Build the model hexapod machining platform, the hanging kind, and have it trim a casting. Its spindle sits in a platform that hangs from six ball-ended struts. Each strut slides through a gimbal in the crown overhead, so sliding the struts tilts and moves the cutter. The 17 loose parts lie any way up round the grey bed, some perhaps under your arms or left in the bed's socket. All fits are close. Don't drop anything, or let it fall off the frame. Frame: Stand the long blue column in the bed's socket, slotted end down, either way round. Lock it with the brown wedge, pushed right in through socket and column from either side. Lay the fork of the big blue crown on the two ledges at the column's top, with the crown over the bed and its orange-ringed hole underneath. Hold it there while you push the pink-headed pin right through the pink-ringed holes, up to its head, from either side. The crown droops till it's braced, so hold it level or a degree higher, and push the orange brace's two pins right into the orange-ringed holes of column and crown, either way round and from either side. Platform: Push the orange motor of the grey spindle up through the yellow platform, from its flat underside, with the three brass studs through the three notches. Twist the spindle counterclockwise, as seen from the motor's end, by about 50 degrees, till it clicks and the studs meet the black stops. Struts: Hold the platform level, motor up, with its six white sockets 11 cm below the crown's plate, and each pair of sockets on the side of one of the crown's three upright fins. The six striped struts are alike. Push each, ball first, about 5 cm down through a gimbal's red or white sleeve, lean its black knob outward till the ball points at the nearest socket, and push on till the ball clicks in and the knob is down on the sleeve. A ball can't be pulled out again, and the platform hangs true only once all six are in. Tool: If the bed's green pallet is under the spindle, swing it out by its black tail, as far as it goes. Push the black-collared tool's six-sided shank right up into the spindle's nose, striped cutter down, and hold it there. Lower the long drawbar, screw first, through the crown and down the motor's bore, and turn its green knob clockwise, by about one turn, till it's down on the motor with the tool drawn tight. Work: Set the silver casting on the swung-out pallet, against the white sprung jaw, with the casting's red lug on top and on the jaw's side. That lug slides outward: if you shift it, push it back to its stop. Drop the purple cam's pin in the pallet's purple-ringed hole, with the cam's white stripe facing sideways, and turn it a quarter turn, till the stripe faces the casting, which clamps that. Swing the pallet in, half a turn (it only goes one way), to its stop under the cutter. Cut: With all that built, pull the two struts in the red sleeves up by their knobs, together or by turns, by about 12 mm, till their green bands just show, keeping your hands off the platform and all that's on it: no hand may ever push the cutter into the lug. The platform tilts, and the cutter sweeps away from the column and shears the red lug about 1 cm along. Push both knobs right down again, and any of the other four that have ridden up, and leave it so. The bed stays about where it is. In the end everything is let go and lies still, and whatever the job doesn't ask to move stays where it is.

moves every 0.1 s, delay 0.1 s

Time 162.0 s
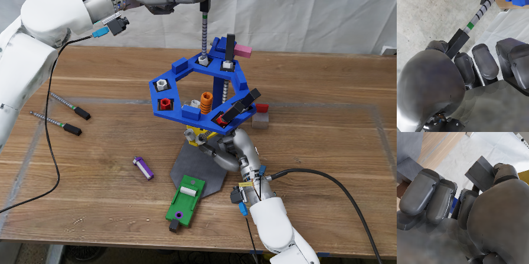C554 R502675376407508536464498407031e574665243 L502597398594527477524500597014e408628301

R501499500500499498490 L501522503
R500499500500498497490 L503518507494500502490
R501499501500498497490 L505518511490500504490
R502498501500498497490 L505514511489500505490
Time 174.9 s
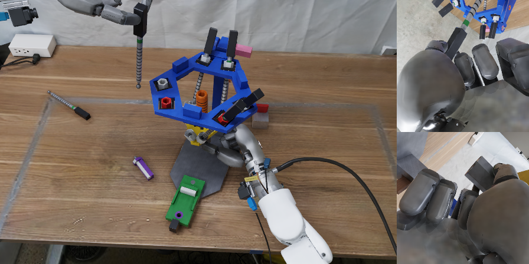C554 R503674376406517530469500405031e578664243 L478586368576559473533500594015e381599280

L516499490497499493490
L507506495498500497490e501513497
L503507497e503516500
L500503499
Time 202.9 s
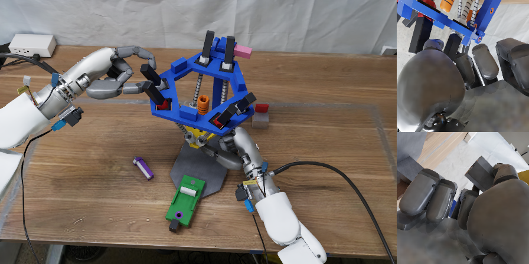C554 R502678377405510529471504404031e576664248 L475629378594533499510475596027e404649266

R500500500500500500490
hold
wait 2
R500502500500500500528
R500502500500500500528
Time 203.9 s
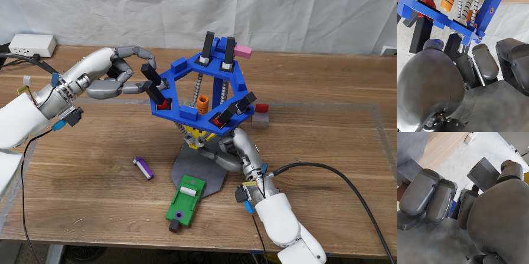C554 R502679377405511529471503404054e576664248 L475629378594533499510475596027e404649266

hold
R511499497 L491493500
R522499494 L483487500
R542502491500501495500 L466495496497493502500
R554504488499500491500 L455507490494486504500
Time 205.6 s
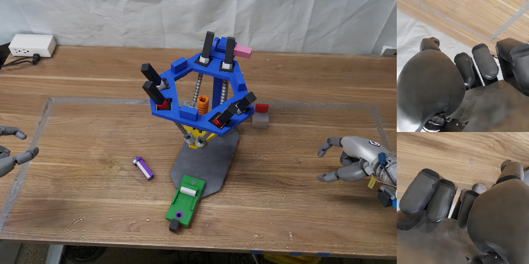C554 R583688361467594511478504403054e623626232 L402665355550565557422506562042e404638205

R560507490494499472500 L452534478489477505500
R560507490494499473500 L453534479490477505500
R560507490494499473500 L454534480490477504500
R561508490494500472500e503489504 L454534482490477504500
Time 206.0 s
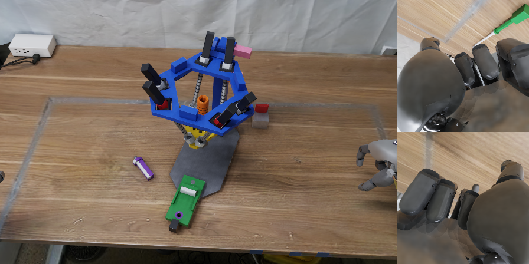C554 R604690357500600503481503402054e627616233 L382678347527576559406506535042e407640204

R560509490493500473500e502495505 L453533484490478504500
R558509491493500474500 L452535484490478504500
R550509494495499478500 L460531489492481504500
R542512493496499482500e499503505 L470529495494485503500
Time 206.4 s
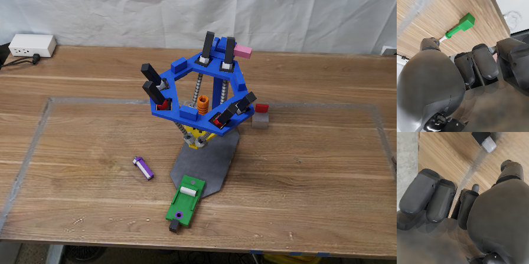C554 R628693354537593495482501402054e628612235 L361691339503585552400502502042e408647213

R528518493497500489500e497514500 L485525503497492501500
R515520496498501496500 L494523506498497500500
R507514500 L499516507
R505509501e495517496 L500510505
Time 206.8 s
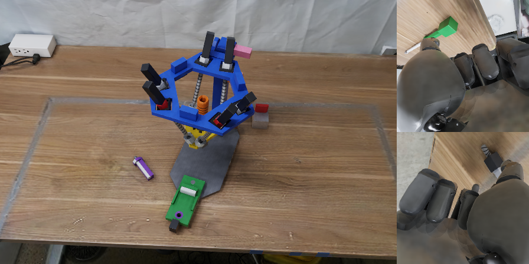C554 R638700351549587490482499402054e628614236 L355701338496588548400500491042e410651221

R502503502e494519493 L501504504
R500502501 L501502502
R500499503 L501500502
R500499502
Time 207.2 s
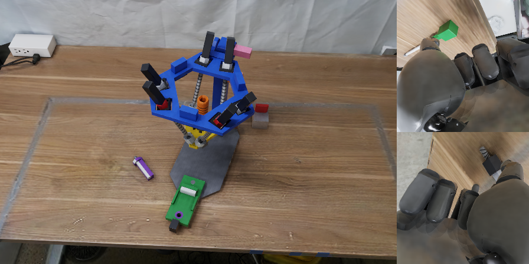C554 R639702351549587490482499402054e626619235 L355703339496588548400500491042e410652222

hold
hold
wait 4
R504510499
R509519498500501500500
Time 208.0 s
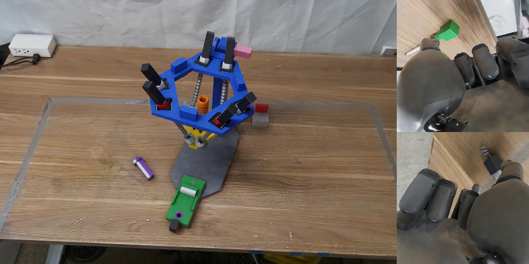C554 R639702351549587491482500402054e626619235 L355703340496588548400500492042e410652222

R511524497
R509522498e494516500
R506515500e494514499
R503511500
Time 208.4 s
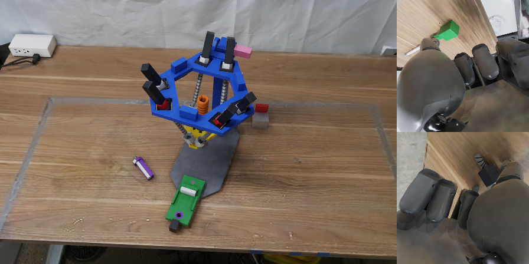C554 R642710350549586490482499402054e625623236 L355703340496588548400500492042e410652222

R502504501
R502502500
R501501500500500500460
R500501500500500500460
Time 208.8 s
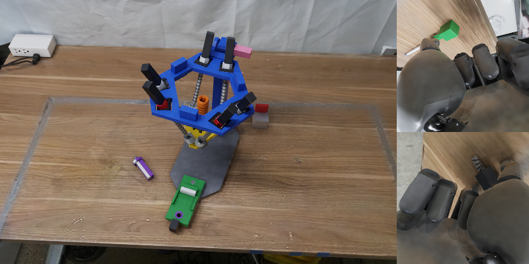C554 R643712350549587490481500402042e624625236 L355703340496588548400500492042e410652222

R500501500500500500470
R500501500500500500476
R500501499500500500476
R500500499500500500476
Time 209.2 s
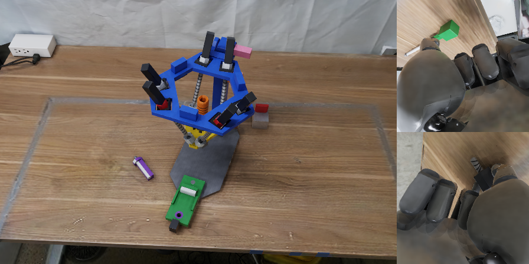C554 R643712350549587490481500402027e624625236 L355703340496588548400500492042e411652222

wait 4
L500511502
L501522504501500499500
L503528506
L502526506
L501518506
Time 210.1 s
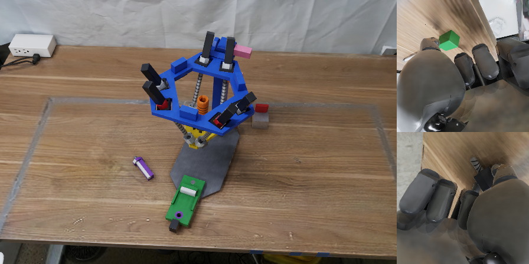C554 R643712350549587490481500402027e624625236 L355710341496587549400500491042e413654223

L501512504
L500506502
L500503501
L500501500500501500460
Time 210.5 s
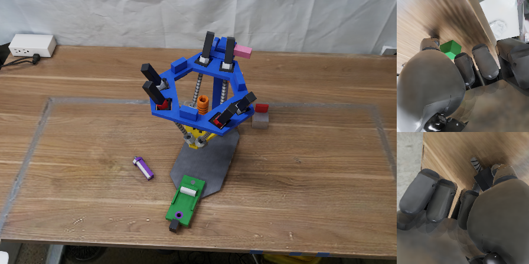C554 R643712350549587490481500402027e624625236 L355714343496587549400501491042e414655225

L501501500500501500460
L500501499500500500484
L500501499500500500484
L500501500500500500484
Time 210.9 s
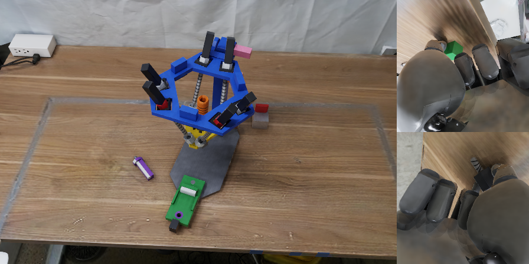C554 R643712350549587490481500402027e624625236 L355714343496587549400500492019e413655225

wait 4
R500490501 L500489500
R500479501 L499477500
R484469506501499505490 L504458508502503499490
R468467509501497511490 L510445516505507498490
R450475513501495517490 L520439526508512496490
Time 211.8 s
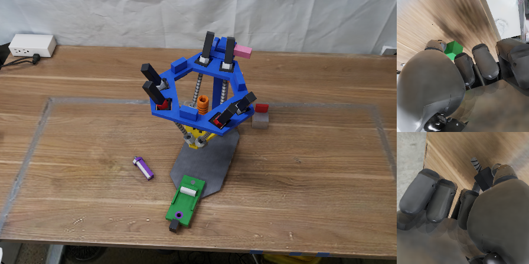C554 R639705351544589490482498402027e625622235 L357705344500587549400503495019e410653224

R442481515501496521490 L527439530510515495490
R437486515501496523490 L531438533511517494490
R437485518502496523490 L530438533510517494490
R436488517501495523490 L529437532510517494490
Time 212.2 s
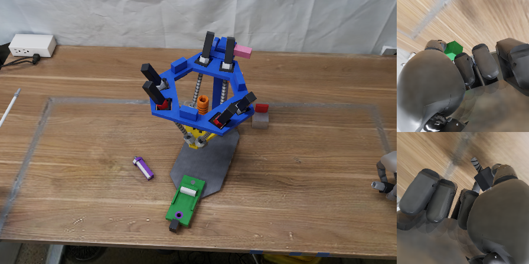C554 R615699355516598492489494401027e625624236 L370684356520580557402513517019e403648222

R435491516501495523490 L529436533511517494490
R435492517501496523490 L529436534512517494490
R434493518501496524490 L528436534512517495490
R434494518501495524490 L528437534511516494490
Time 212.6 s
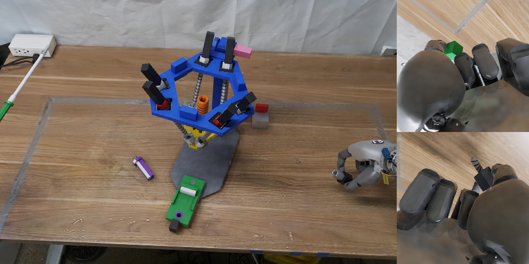C554 R586697361480598492499491400027e621632242 L386659370546567559413519546019e397644228

R434495518502496524490 L528438534511516494490
R433497517501496524490 L528437535511517494490
R432499516501496524490 L528438535511517493490
R432500517501496524490 L530438532511517495490
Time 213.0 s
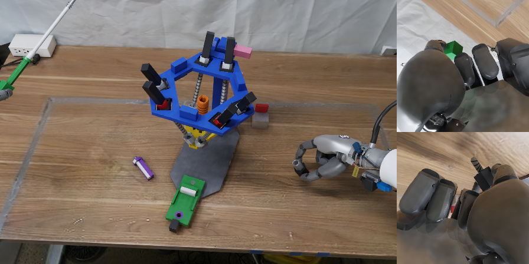C554 R563696366453588491506493400027e614640249 L398639381564555554427520566019e393642238

R431501517501495524490 L535439528511519498490
R431502517500495524490 L541440520512521503490
R431502517500496524490 L544442514513523507490
R431502517500496523490 L547444509513524509490
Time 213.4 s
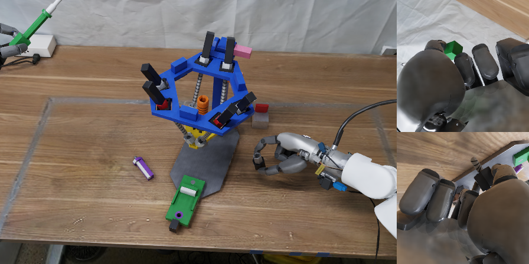C554 R537698371428568487515497401027e601650260 L413616390578547541450510586019e389636253

R430503516500496521490 L546444508512524510490
R439500514501498514490 L547444508512524510490
R449497512501499507490 L547443509513523510490
R463494508501500503490 L547444509513523510490
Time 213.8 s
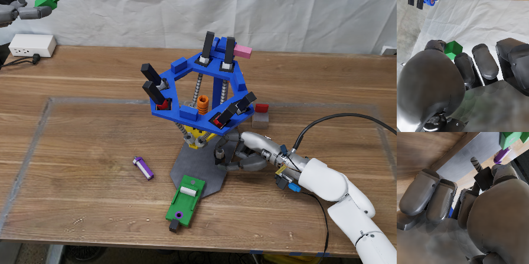C554 R513700376415550484519501402027e585655273 L432596392582553521482490598019e386626269

R471494506 L547443509513524510490
R482495504e496499504 L547444507513523511490
R488495502e499498504 L548444505513522513490
R494496502 L546452498513518518490
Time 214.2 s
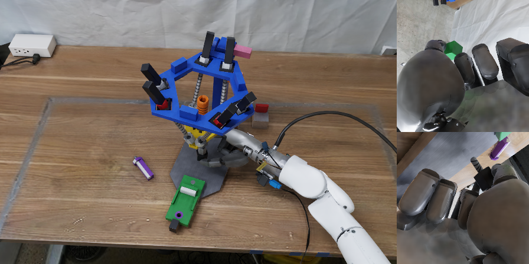C554 R503699377414548484519501402027e581656275 L451577394578563504517474595019e391612292

R498496502 L543458494514514521490
R499497502 L539466489514512523490e512450526
R500498502 L538472487513510524490e511449519
R500499502 L536477486512509525490
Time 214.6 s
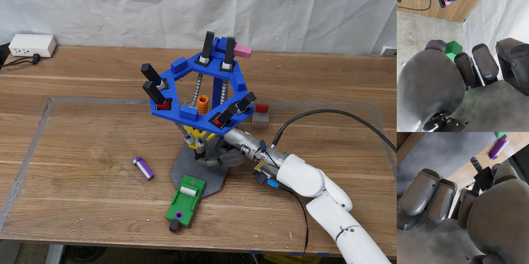C554 R502699377414549484519502402027e581656275 L467564391557582503543467584019e399595308

R500498502 L538477485513510525490
R500498502 L538476485513510525490
L537475485513509524490e522444509
L534480486513506525490e517446502
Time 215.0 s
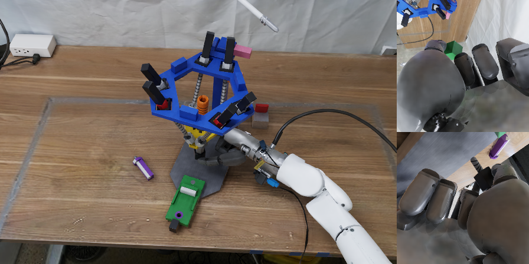C554 R502698378414549485519502402027e581656275 L483556385523596514567474570019e408576315

L529489488513502527490
L527498489513498527490
L525503488513496526490
L520509489512493525490e507464489
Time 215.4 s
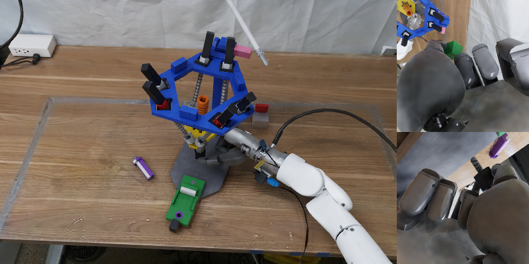C554 R502698378414549485519502402027e581656275 L493555381488594531572487568019e415559315

L516513490513490525490e508461486
L513517492513489526490
L513518491513489525490
L514520491512489525490e528453481
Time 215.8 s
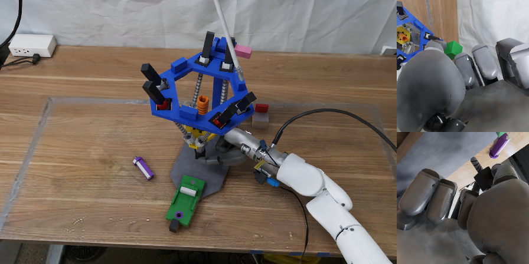C554 R502698378414549485519502402027e581656275 L499561379453578542563496577019e421545310

L511519492513488525490e538448476
L506517495512489522490
L503515497510491518490
L501509498505495510490e524481487
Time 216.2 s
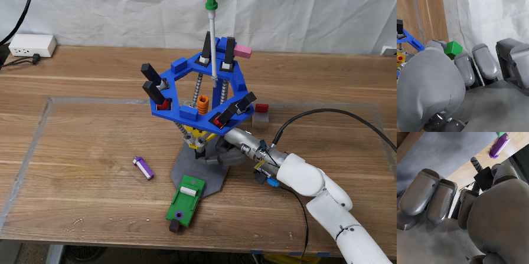C554 R502698378414549485519502402027e581656275 L503569376428555543552500586019e433531304

L499502499502498504490e510489491
L497497501
hold
hold
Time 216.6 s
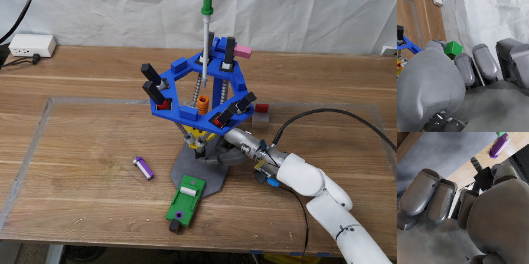C554 R502698378414549485519502402027e581656275 L503569376426551543550500587019e437528301

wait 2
L502507499501499503490
L503515499503498505490
L502517499502498504490e513491492
L499514499e508488487
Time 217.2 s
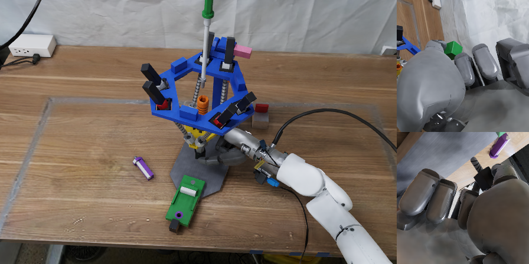C554 R502698378414549485519502402027e581656275 L504573376424548543549500587019e440527301

L496502501
L497500501
Le503493492
Le503493492
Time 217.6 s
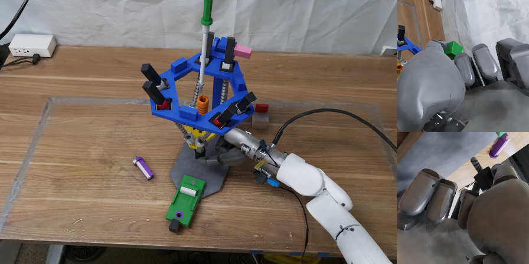C554 R502698378414549485519502402027e581656275 L503575376423548542548500588019e441524298

L498497501
L498499500
hold
hold
